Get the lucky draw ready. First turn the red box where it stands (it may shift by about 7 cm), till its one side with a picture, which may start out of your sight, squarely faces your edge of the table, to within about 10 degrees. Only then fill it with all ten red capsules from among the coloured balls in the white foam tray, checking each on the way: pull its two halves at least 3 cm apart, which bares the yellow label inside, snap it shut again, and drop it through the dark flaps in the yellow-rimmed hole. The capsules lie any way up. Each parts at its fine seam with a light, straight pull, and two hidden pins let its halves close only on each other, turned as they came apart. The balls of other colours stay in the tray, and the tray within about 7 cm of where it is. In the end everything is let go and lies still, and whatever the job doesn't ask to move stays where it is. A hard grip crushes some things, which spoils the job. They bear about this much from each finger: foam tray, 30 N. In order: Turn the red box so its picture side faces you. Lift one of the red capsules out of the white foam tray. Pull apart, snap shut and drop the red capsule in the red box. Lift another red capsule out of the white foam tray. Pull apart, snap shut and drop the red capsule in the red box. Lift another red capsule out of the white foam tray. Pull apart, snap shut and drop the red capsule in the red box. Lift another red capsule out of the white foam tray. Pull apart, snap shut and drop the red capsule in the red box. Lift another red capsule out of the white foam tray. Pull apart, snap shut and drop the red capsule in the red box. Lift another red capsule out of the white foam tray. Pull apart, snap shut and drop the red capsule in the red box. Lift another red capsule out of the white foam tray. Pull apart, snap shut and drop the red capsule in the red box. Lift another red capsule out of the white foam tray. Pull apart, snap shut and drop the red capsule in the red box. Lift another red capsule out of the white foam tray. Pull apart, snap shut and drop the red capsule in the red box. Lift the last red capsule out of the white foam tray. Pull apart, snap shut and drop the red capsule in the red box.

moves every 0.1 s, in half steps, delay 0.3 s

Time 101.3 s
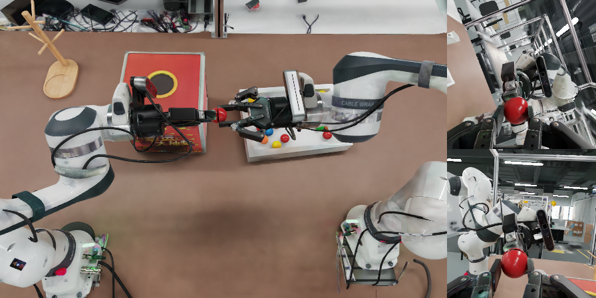C567 R497638327400500491491490599035e650586273 L496637326600499509502406466032e368588234

R478496487 L521498493
R478496487 L521498493
R478496487 L521498493
R478496487 L521498493
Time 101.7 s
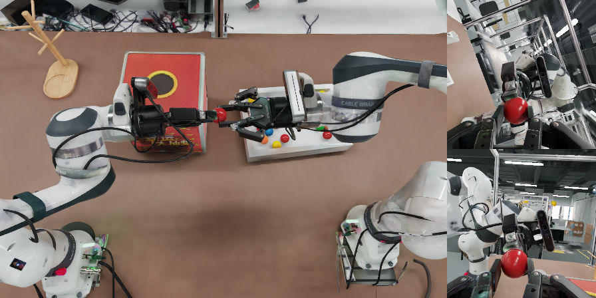C567 R497638327400500490491490599035e649586273 L497637326600499510502406467032e369588234

R478496487 L521498493
R478498487 L521498493
R478498487 L519498493
R478498487 L519498493
R478496487 L519498493
R478496487 L519498493
R478496487 L519498493
R473496484 L525498492
R469496483498494500490 L531496490502506501490
R466494482498494500490 L532496490502506501490
R464494480498494500490 L534496489502506500490
R464494480498494500490 L534496489502506500490
R464494480498494500490 L534496489502506500490
R465494478498494500490 L536496487502506501490
R465494478498494500490 L536494487502506501490
R476496486 L523498492
R487498491498498500490 L512500497502502501490
R487498491 L512500497
R487498491 L511500495
R487498491 L511500495
R487498491 L511500495
R487498491 L511500495
R487498491 L511500495
R487498491 L511500495
R487498491 L511500495
R487498491 L511500495
R487498491 L511500495
R487498491 L511500495
R487498491 L511500495
R487498491 L511500495
R476496486498496500490 L523498492502504501490
R465494478498494500490 L536494487502506500490
R453490471499492502490 L547492482502508500490
R444488465499490502490 L558488477502510500490
R451490469499492502490 L549492481502510500490
R461492475499492502490 L539494484502508500490
R468494479498494500490 L532496488500506502490
R473496484 L524496490
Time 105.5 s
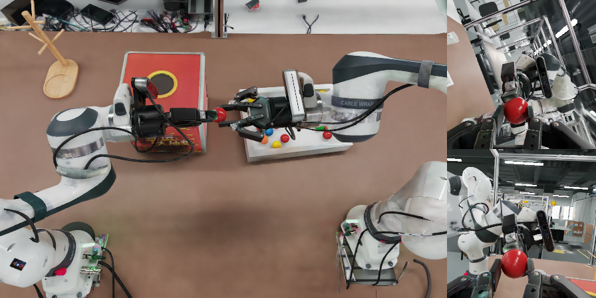C567 R497638327400500490490490599035e649586273 L497637326599498510502406466032e369588234

R480498486498496500490 L517498494500504502490
R487500491 L511500495
R487500491 L511500495
R487500491 L511500495
R487500491 L511500495
R487500491 L511500495
R487500491 L511500495
R487500491 L511500495
R487500491 L511500495
R487500491 L511500495
R487498491 L511500495
R487498491 L511500495
R487498491 L511500495
R487498491 L511500495
R487498491 L511500495
R476496486 L522498490
R465494478498494500490 L534494487502506501490
R450490467499490502490 L552490478502510500490
R434486459499488502490 L569486472502512500490
R434486459499488502490 L569486472502512500490
R434486459497488503490 L569488472502512500490
R453492469499492502490 L548492479500510500490
R470496481498494500490 L528498489500506502490
R480498485498496500490 L518500491
R487500491 L511502495500504502490
R487500491 L511502495
R487500491 L511502495
R487500491 L511502495
R487500491 L511502495
R487500491 L511502495
R487500491 L511502495
R487500491 L511502495
R487500491 L511502495
R487500491 L511502495
R487500491 L511502495
R487500491 L511502495
R487500491 L511502495
R487500491 L511502495
R487500491498498500516 L511500495
R487500491498498500516 L511500495
R487500491498498500516 L511500495
R488500493498498500512 L509502496
R495502503
R503502512 L491502506
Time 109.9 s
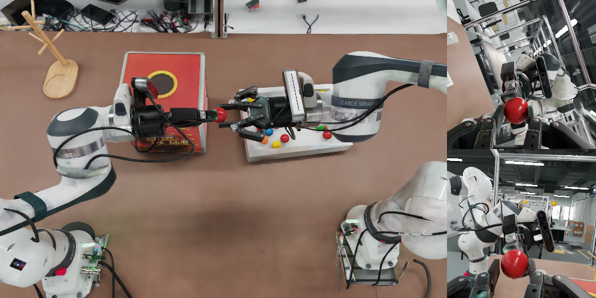C567 R497638327401500490490490599045e649586273 L498637326600498509502406466032e369588234

R508500515496504501500 L489502507
R509496512 L489500505
R508496506 L489500505
R506496500 L488500503
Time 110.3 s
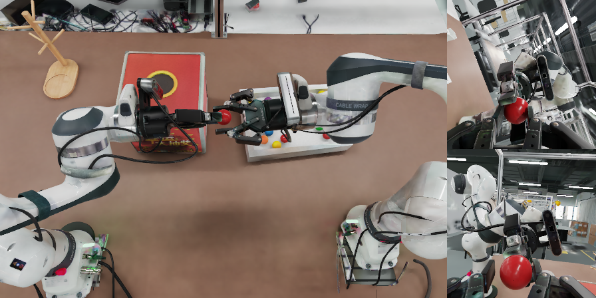C567 R495638325401500488488489599051e647586274 L500637325600498508501406467032e370587236

R505496497 L490500502
R520498497 L485498498
R535498499 L478498495
R568512509499502494500 L461500500503502505490
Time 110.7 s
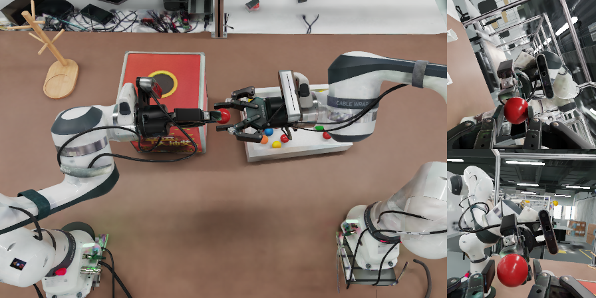C567 R495638327401500489489491599051e647586273 L499637326600499508502406466032e370587236

R599524516499502488500 L445504504509506510490
R624554534499504471500 L430508524519514524490
R637580550499506457500 L422510543527522534490
R638604564498510445500 L423512563534528543490
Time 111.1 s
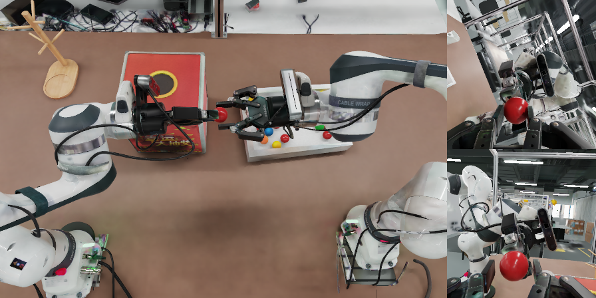C567 R498639329400501490490492599051e648586272 L497638328600501508504407464032e370587236

R631618570498512436500 L430510580539530548490
R626628573497512433500 L440514589542532551490
R621634577497512433500 L450520597540536554490
R618636581497512433500 L454528604540538554490
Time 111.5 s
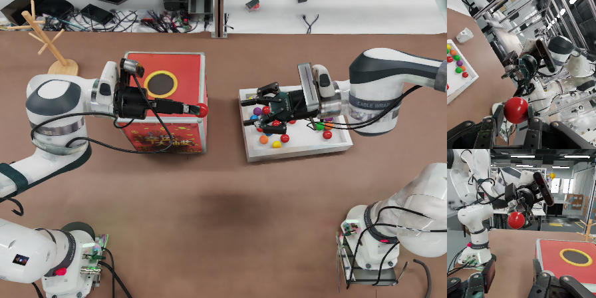C567 R515652338403524493492496600051e654588267 L484642334598521498517416448032e370587237

R614642584497512431500 L456532610540538552490
R610648590496512429500 L451540618540538552490
R606652593498512426500 L446546621539540550490
R601648596498510426500 L443554624541540549490
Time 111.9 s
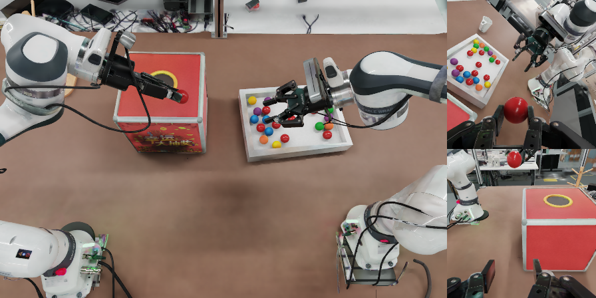C567 R533671350417556498498501600051e652588264 L472646347585552491529440426032e374586245

R596644601498510426500 L441558626541540549490
R595642604496510427500 L448560621539540548490
R593642606496508429500 L455560617538538544490
R589642605495508431500 L476564593531530533490
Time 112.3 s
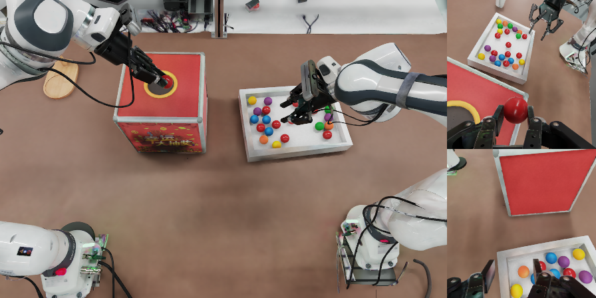C567 R552693362444583501506503600051e641586269 L458654365563577492528467410032e376585260

R586640602496506435500 L493568568527526524490
R563634587497504449500 L510570539518518516490
R543626572498502461500 L517570518513514511490
R519598549500498477500 L522558505510510508490
